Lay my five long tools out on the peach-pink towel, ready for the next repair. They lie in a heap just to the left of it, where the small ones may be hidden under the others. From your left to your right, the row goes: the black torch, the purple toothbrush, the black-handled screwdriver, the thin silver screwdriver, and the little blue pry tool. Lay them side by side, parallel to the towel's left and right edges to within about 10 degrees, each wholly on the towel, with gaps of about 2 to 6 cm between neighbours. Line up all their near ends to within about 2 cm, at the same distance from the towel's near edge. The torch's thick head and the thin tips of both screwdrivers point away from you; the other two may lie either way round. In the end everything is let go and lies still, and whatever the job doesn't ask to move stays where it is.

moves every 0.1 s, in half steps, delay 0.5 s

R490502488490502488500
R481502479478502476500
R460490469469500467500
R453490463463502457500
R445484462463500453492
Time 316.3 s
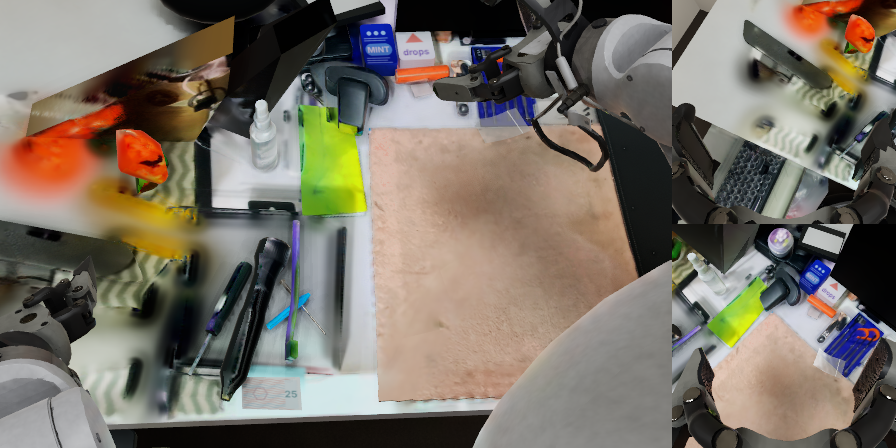C560 R533662391443557559571498570121e612658302 L432658322462557573589501546121e497654217

R498518472456506422492e512152841
R531536486449520401487e425130755
R546532503447532391491e360144669
R534514508450546386482e301168591
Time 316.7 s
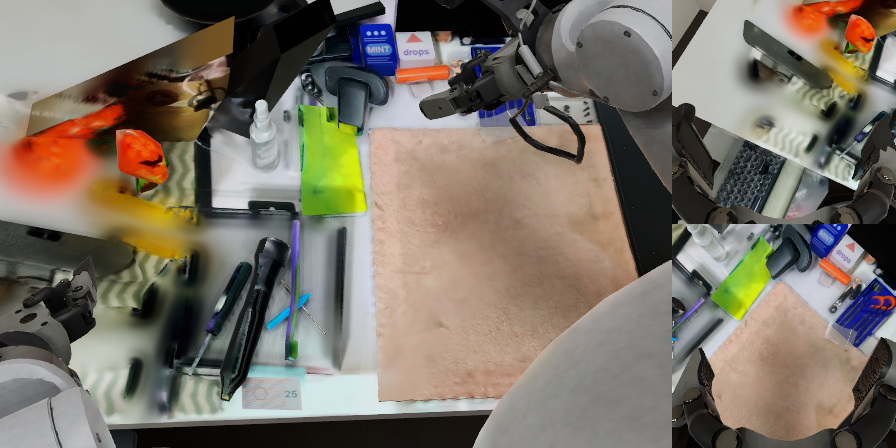C560 R518659379452578540567504574120e606647327 L432658322462557573589501546121e497654217

R506492510457554389486e251202511
R462480499475570407474e233268439
R419480482489580423480e221332369
R388498469513588455472e261380343
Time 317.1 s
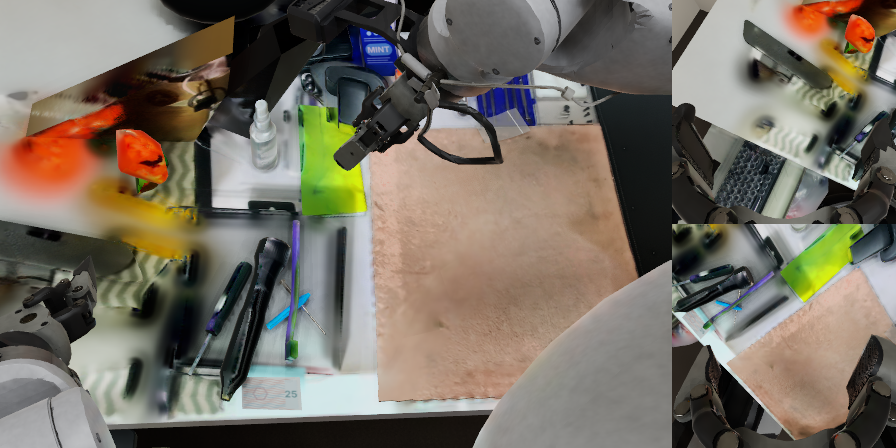C560 R508666362479597509559505581105e595616359 L432658322462557573589501546121e497654217

R366518456534592481481e286402300
R365544449545596504476e329412299
R359566448555606520484e363430316
R357594451560618532483e390454343
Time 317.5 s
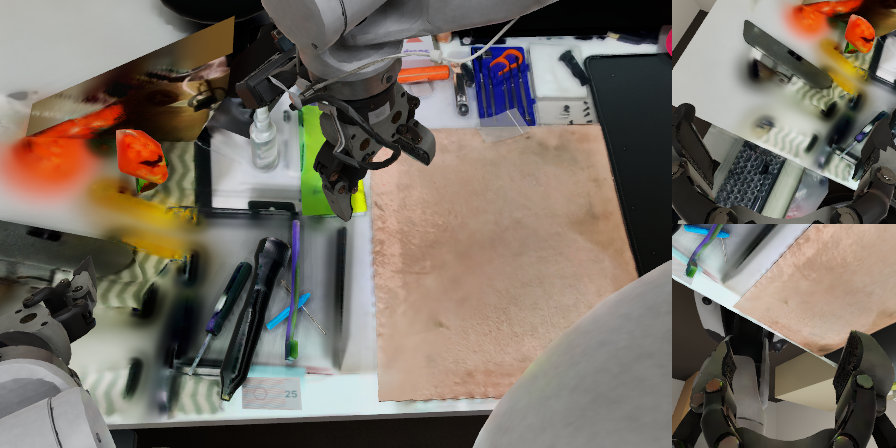C560 R508670353525596484574492567078e570591361 L432658322462557573589501546121e497654217

R360620453564628538490e413484370
R381630461558626531493e426516392
R409638468554622522500e437548411
R443616485547608510500e451546429
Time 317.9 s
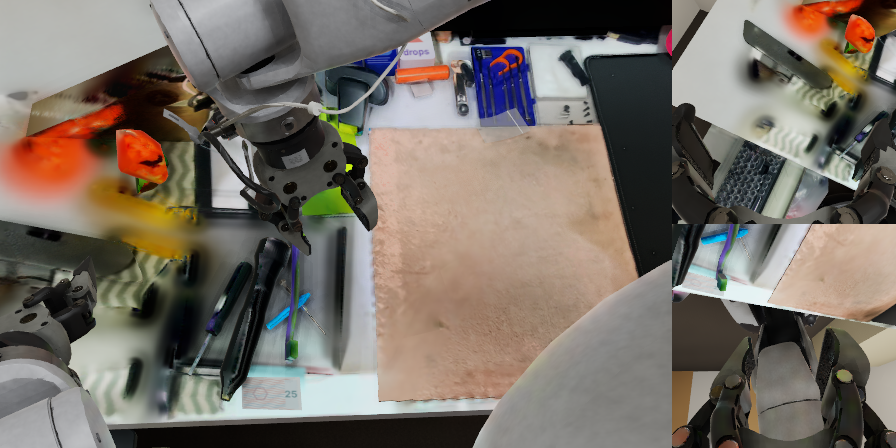C560 R496676342527594479589484543048e548580347 L432658322462557573589501546121e497654217

R477590493537588498500e463540444
R502562501528564494500e474530458
R512538499517536493500e484518474
R509514495505506494500
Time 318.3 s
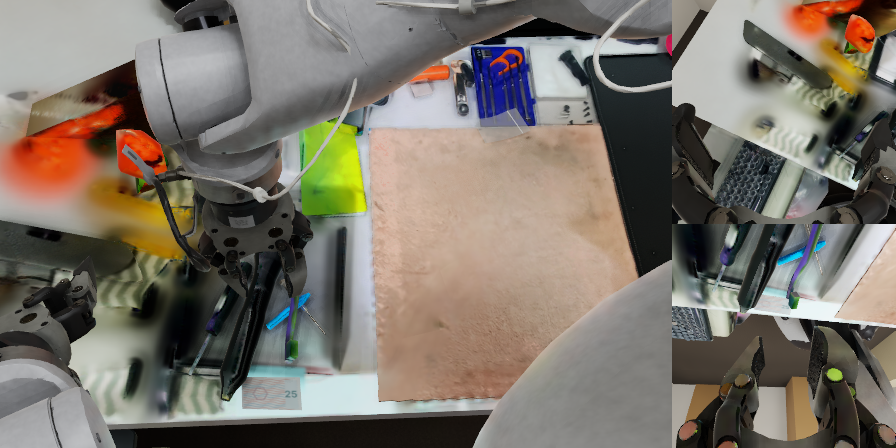C560 R479686334503599484599499516037e541580337 L432658322462557573589501546121e497654217

hold
hold
hold
hold
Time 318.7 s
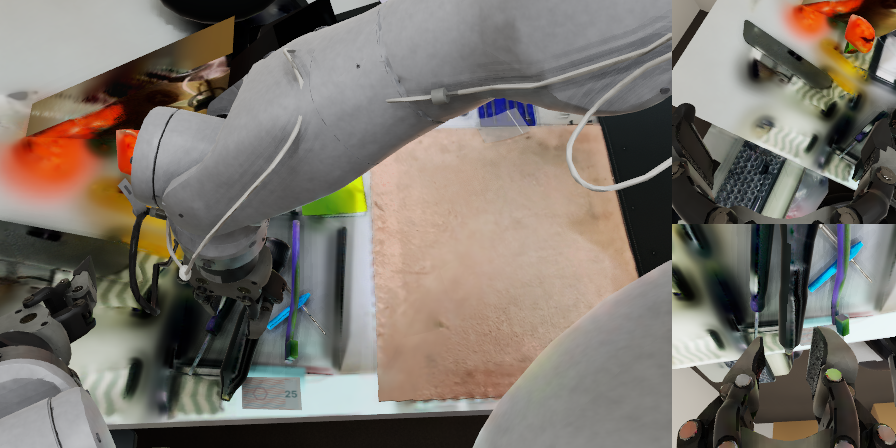C560 R475697333500600499598500478037e536583331 L432658322462557573589501546121e497654217

R499524493
R494548486
R497556483
R499552488e512564512
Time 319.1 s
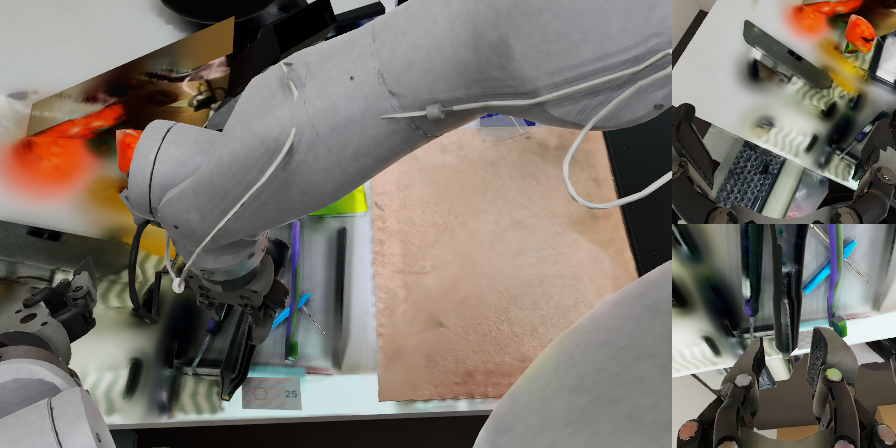C560 R475697333501600500598499478037e536586330 L432658322462557573589501546121e497654217

R500536496e515552519
R500526491495506502500
R500512496497504501463
R500504500499500502463
R499500502500500500471e508510511
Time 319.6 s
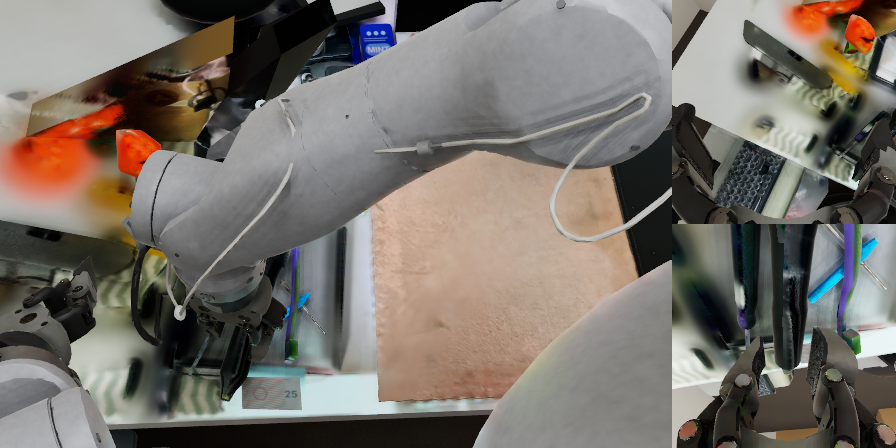C560 R474707332501600502598499480037e536594329 L432658322462557573589501546121e497654217

R500500500500500500471e506510510
R499488497497502501471
R498474499
R498454504
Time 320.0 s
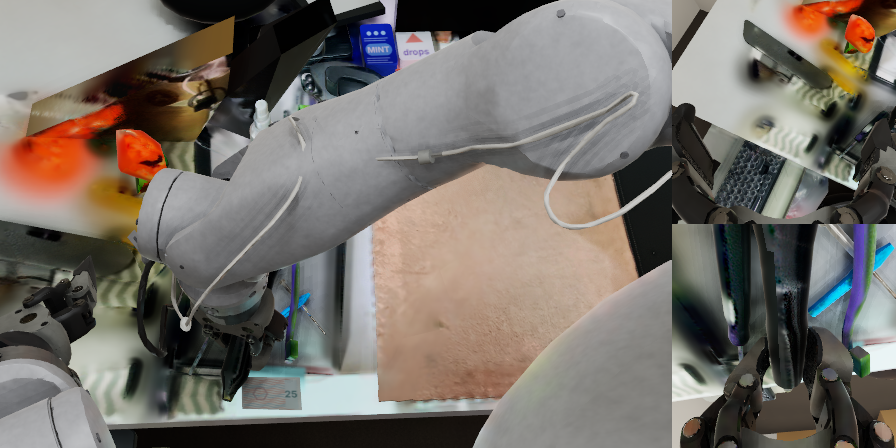C560 R474710331501600500598499478030e537599331 L432658322462557573589501546121e497654217

R497442505e514466534
R495436506e520468537
R495438502
R495460502
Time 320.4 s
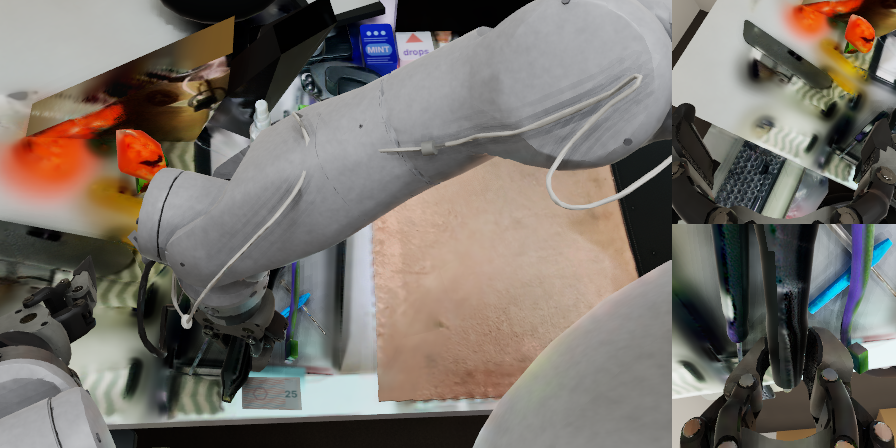C560 R475707330501600500598499478030e539597334 L432658322462557573589501546121e497654217

R496484504
R497494501
R497496501
R497496501
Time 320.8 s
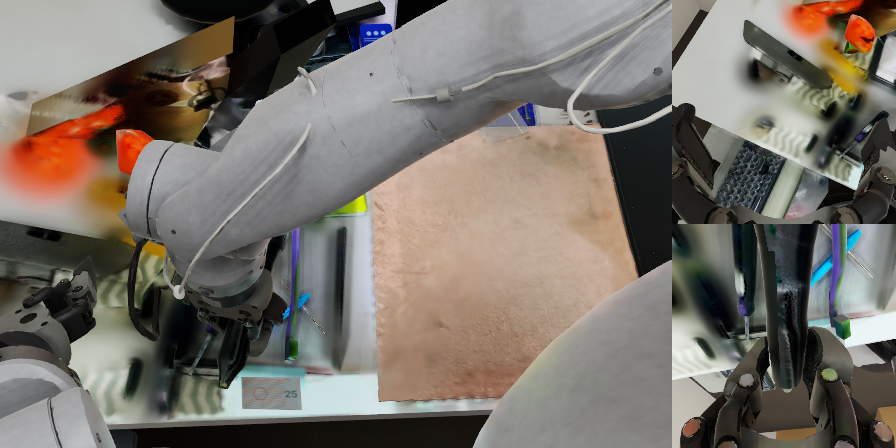C560 R475697331501600500597499478030e540592337 L432658322462557573589501546121e497654217

R497496501
hold
hold
hold
hold
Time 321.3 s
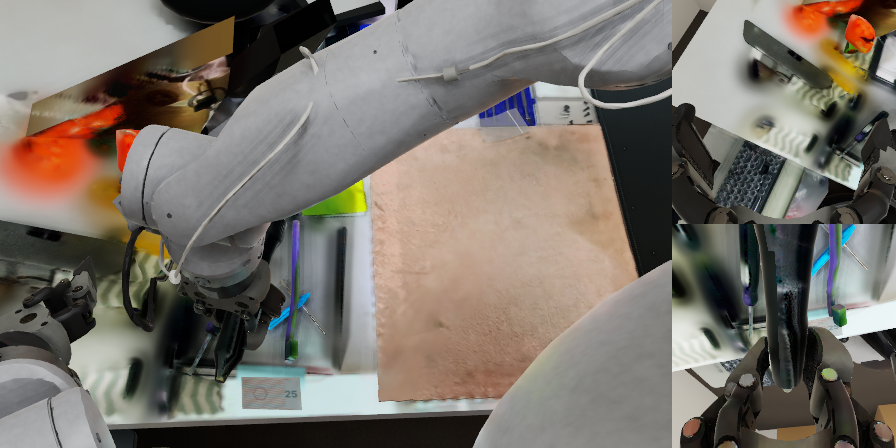C560 R475695331501600500598499478030e540590338 L432658322462557573589501546121e497654217

R525500512500498500490
R550500525500494500490
R579498544500490500490
R597498552500488500490
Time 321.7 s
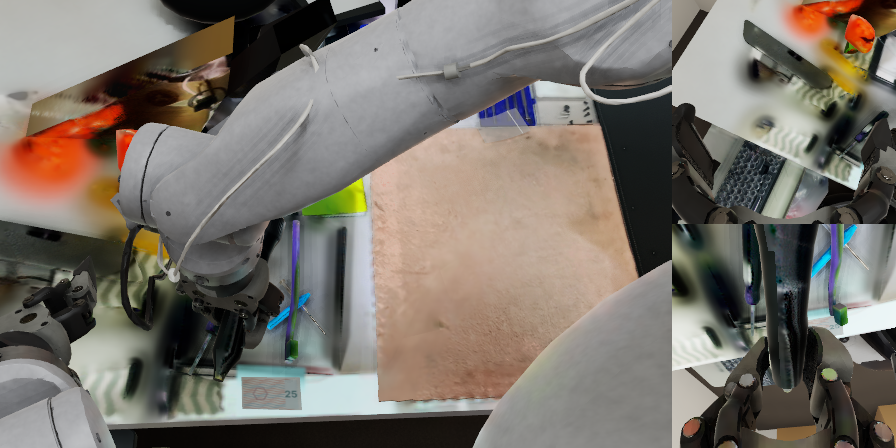C560 R475695331501600500598499478030e543588341 L432658322462557573589501546121e497654217

R608498556500486500490
R608496556500484500490
R611498555498484499490
R611500555498486499490
R597524548498488499490
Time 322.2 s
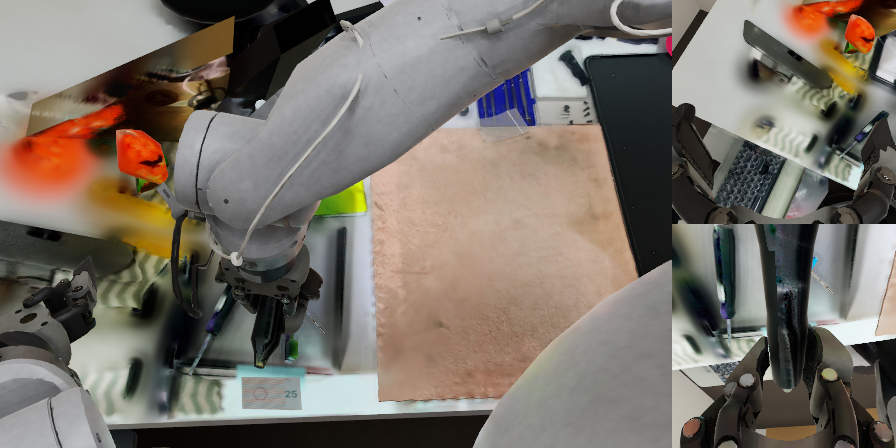C560 R491695339500600500599500488030e552583350 L432658322462557573589501546121e497654217

R582546541500490500490
R554558522
R529560505
R507544499
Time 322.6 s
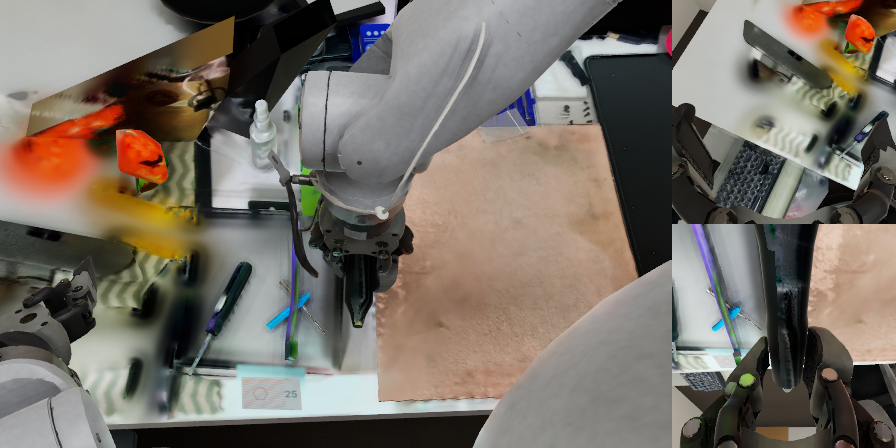C560 R513696350500600500600500501030e565578359 L432658322462557573589501546121e497654217

R504528500
R500512500500500500514
R500506500500500500513
R500502500500500500511
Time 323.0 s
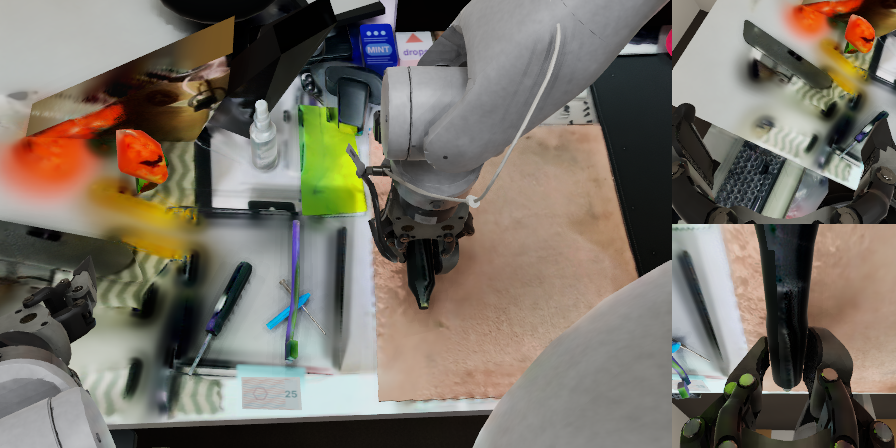C560 R522706354500600500600500504030e571581363 L432658322462557573589501546121e497654217

hold
hold
hold
R500480500
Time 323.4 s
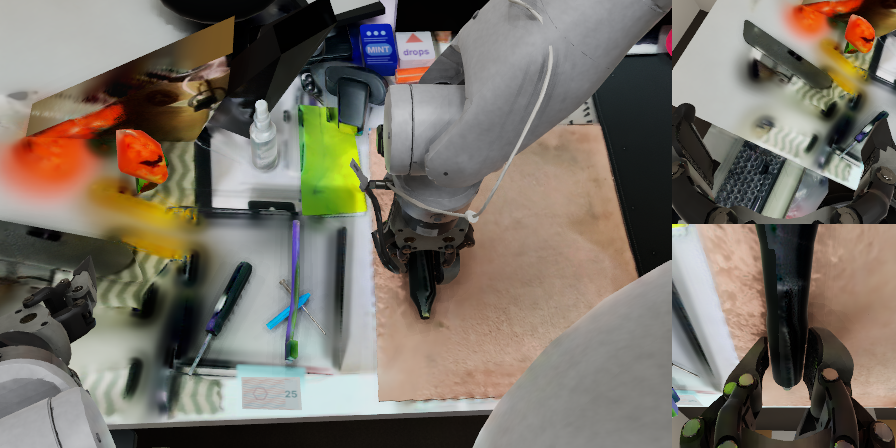C560 R522709354500600500600500504040e570584363 L432658322462557573589501546121e497654217

R498458499
R473436500501502503494
R451426500502504505494
R416452498505504509486
R394482497507504512489
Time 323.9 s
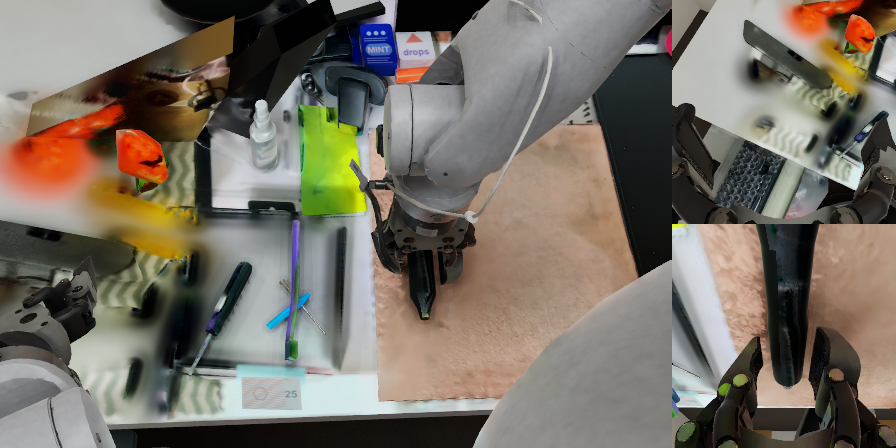C560 R522708354501600500600500504041e570582363 L432658322462557573589501546121e497654217

R393502491505504512494
R399510488505504509500
R419510491504502506500
R437508491503500504500
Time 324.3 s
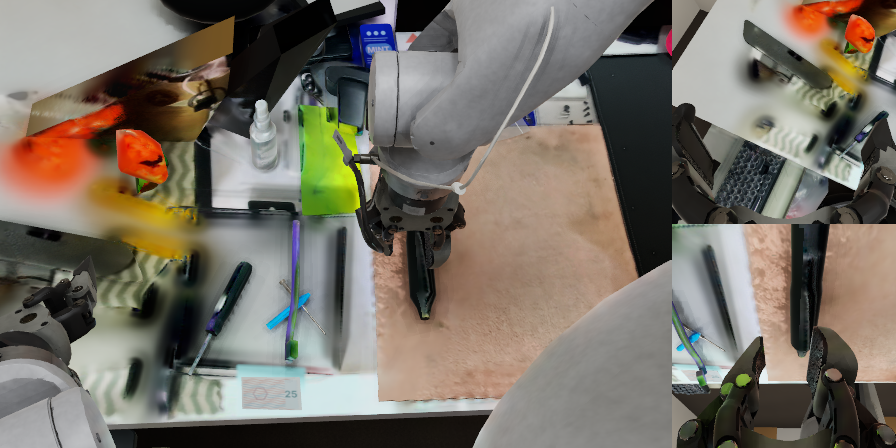C560 R510696354496600502600504500030e567578360 L432658322462557573589501546121e497654217

R467504495
R487502494
hold
hold
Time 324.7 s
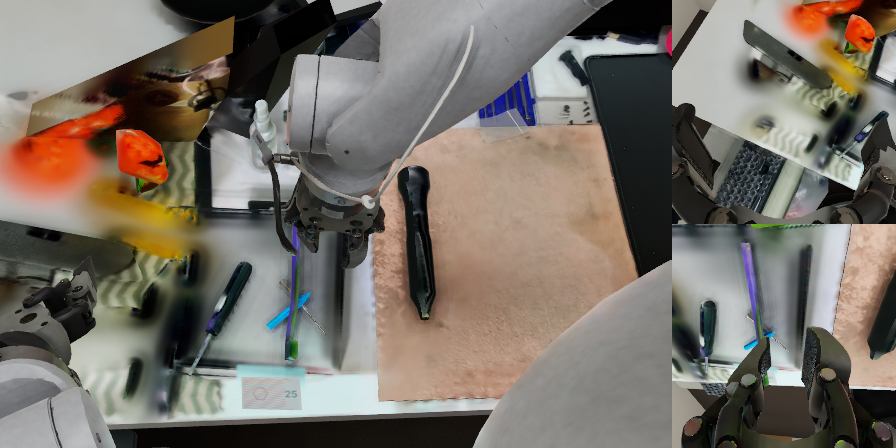C560 R493697353491599505600509498027e559582356 L432658322462557573589501546121e497654217

hold
R496524500500498500500
R492546503500496500500
R496554500
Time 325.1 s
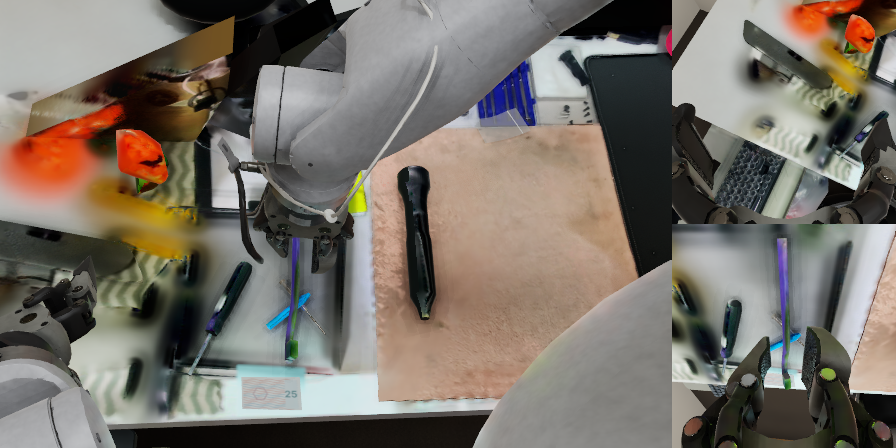C560 R489698352490599506599510498027e555585354 L432658322462557573589501546121e497654217

R496550500
R497536501
R499524502
R499512502500500500473
R500506500500500500473
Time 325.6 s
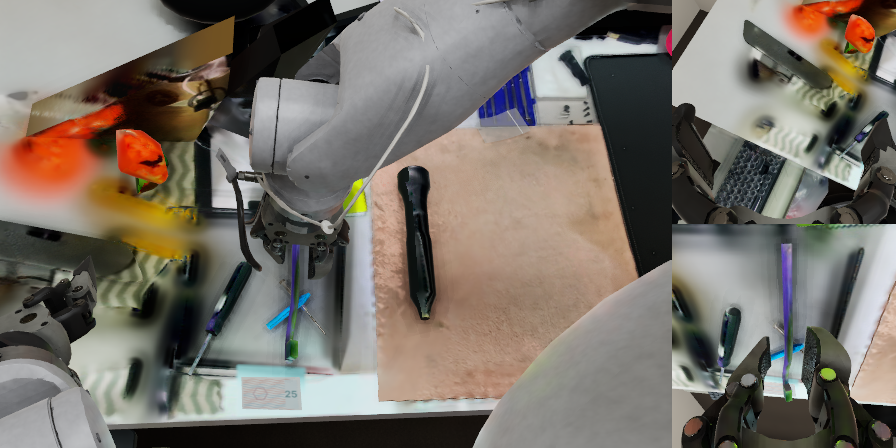C560 R488706353490599506599510500027e553590352 L432658322462557573589501546121e497654217

R500502500500500500486
R500502500500500500492e494492495
R500488500500500500492e496480498
R501474503502498501492
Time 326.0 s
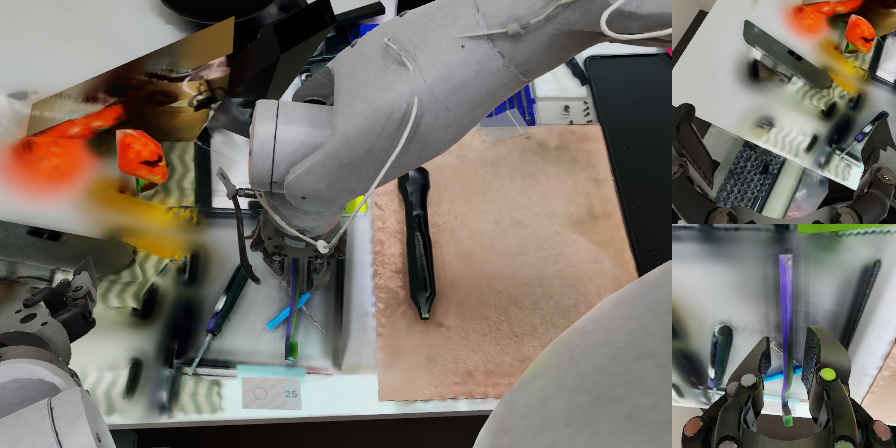C560 R487710353490599506600510500011e552594351 L432658322462557573589501546121e497654217

R500454504
R498442504
R498438504
R498438504
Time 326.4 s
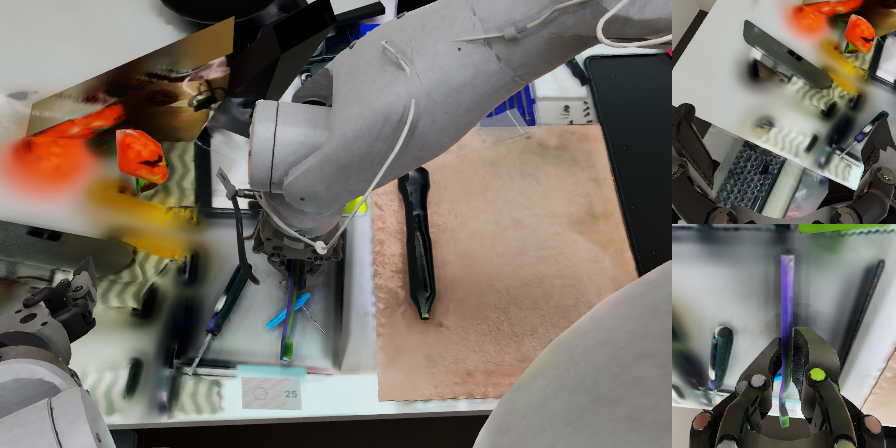C560 R487709352490599505600510500008e552592351 L432658322462557573589501546121e497654217

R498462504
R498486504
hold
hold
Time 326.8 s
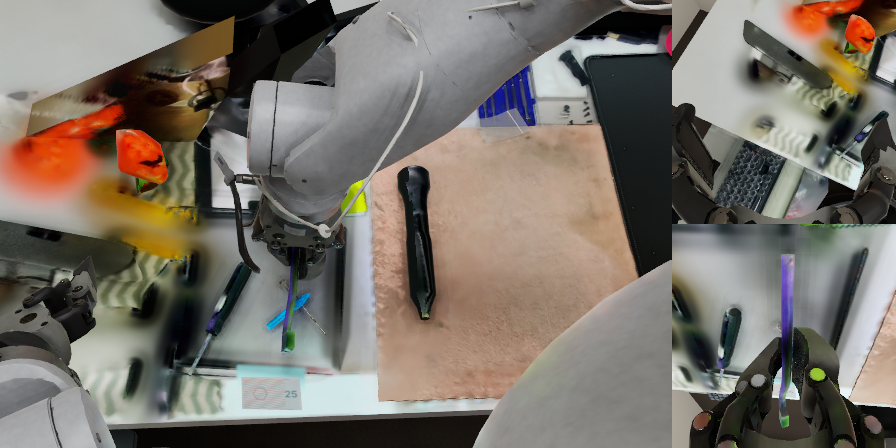C560 R488698352490599506599510501004e553585352 L432658322462557573589501546121e497654217

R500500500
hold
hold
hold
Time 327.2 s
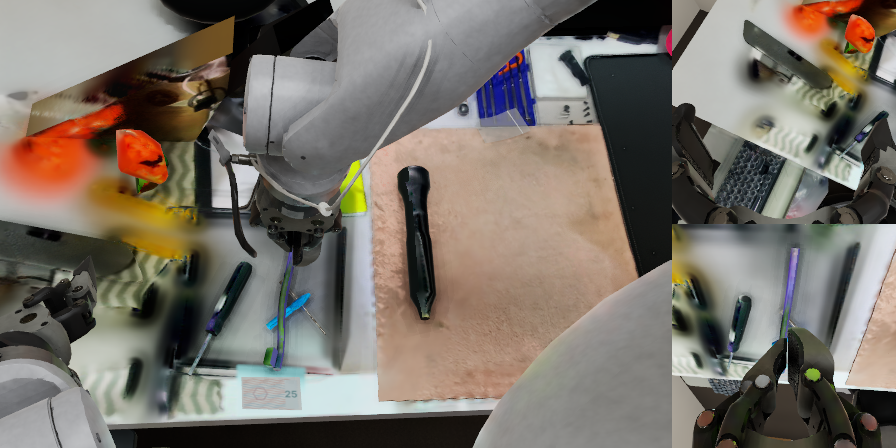C560 R487695353490599506599510501000e554582353 L432658322462557573589501546121e497654217

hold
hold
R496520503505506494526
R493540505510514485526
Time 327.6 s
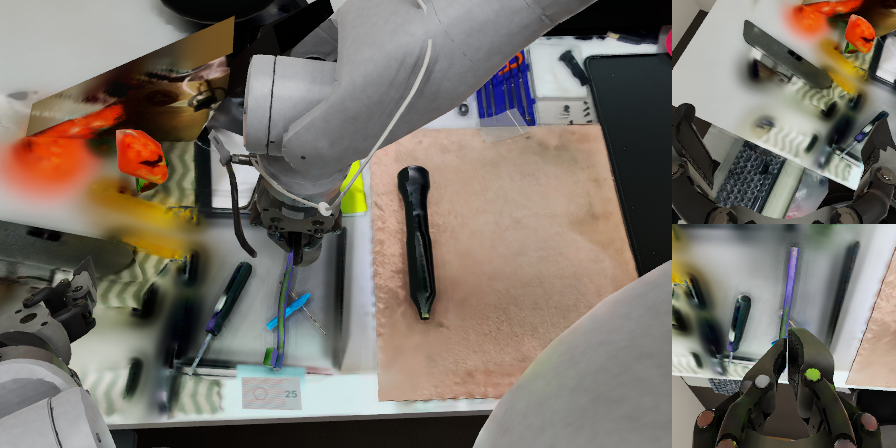C560 R487695353490599507600510499003e552584351 L432658322462557573589501546121e497654217

R491556500508514484519
R492560498507512486500
R497552501504508491500
R496542498
R500528500
R503520499
R501510498500500500475
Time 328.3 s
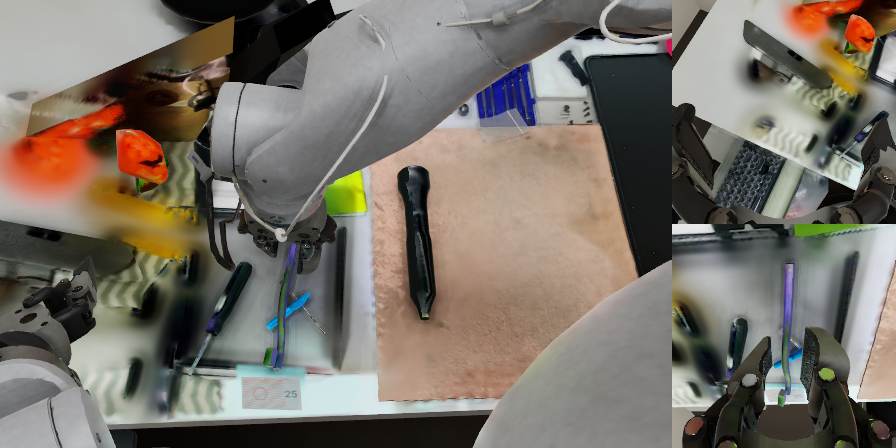C560 R486705355501599513599500490025e547592346 L432658322462557573589501546121e497654217

R501506498500500500475
R500502500500500500486
R500502500500500500492
R500488500500500500492
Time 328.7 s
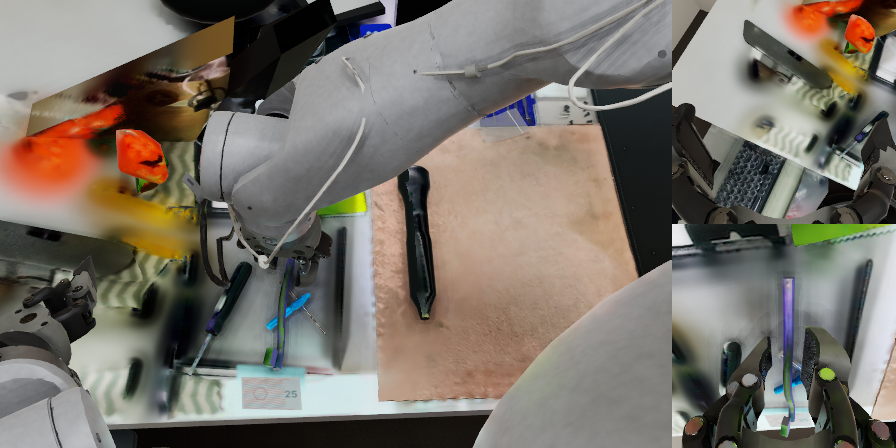C560 R486710355502599513599499489020e545597344 L432658322462557573589501546121e497654217

R500474500500500500492
R499452502
R499438502
R496434503
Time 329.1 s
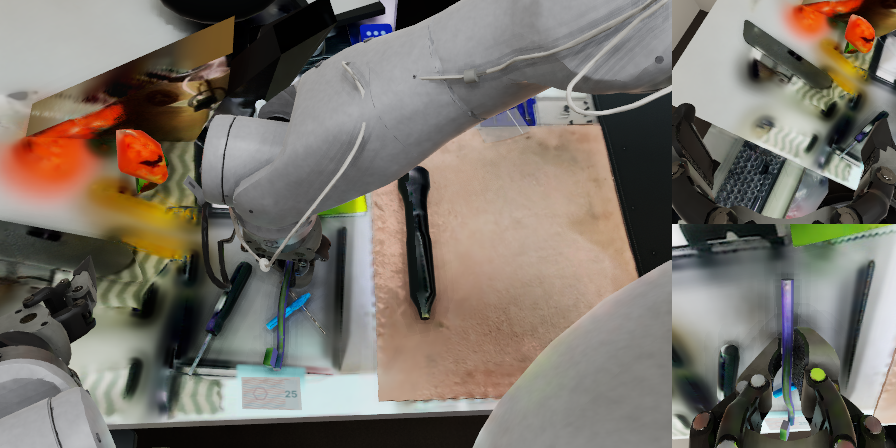C560 R486711355502599513599499489009e546597344 L432658322462557573589501546121e497654217

R496436503
R499462502
R499486502e497482496
Re496492496
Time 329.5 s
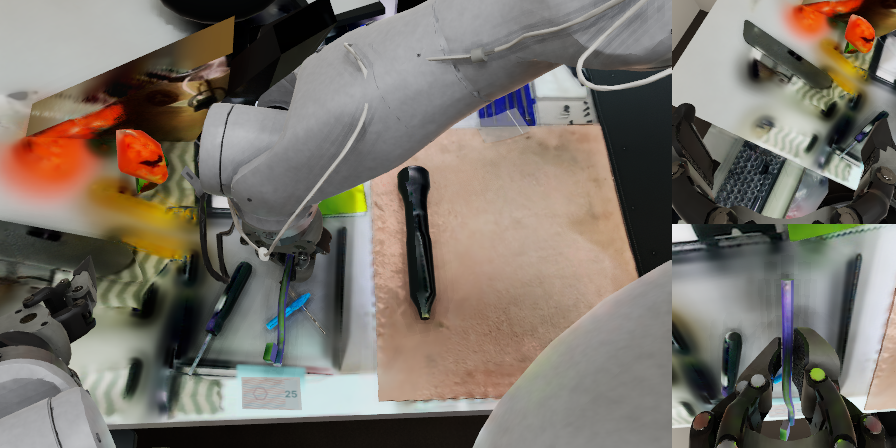C560 R486703354502599513599499489009e546592345 L432658322462557573589501546121e497654217

hold
hold
hold
R528500507
